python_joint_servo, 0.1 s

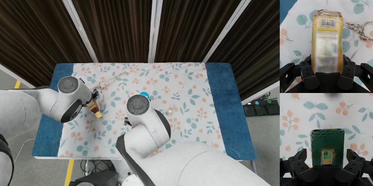R joints 7 6 29 -145 -7 151 -10, 374 29 111, 2 0 -100, 12 -99 0, 85. L joints 16 14 -3 -147 32 168 -112, 470 336 59, 13 13 -98, 75 -66 2, 57. Camera 231 -10 864, 38 8 -92, 15 -99 -3
right.servo_j([0.122, 0.106, 0.507, -2.525, -0.114, 2.627, -0.178])
right.gripper.move(0.085)
left.servo_j([0.281, 0.242, -0.060, -2.558, 0.567, 2.930, -1.954])
left.gripper.move(0.057)

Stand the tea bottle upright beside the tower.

right.servo_j([0.115, 0.039, 0.522, -2.517, -0.038, 2.546, -0.246])
left.servo_j([0.424, 0.081, -0.239, -2.566, 0.137, 2.687, -1.549])
left.gripper.move(0.017)
